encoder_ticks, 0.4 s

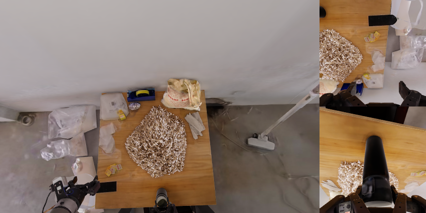R joints 147 -106 145 -162 -121 38, 218 23 193, 70 13 -71, -18 98 0, 61. L joints 71 -126 113 -103 -83 -16, 374 358 405, 46 -2 -89, 1 100 -2, 88. Camera 467 25 1280, 25 -1 -97, -3 -100 0
3723,840,3696,200,675,2483,61,2858,614,3330,878,1108,1862,88

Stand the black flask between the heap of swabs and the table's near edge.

3723,840,3697,199,674,2483,28,2858,614,3330,878,1108,1862,88
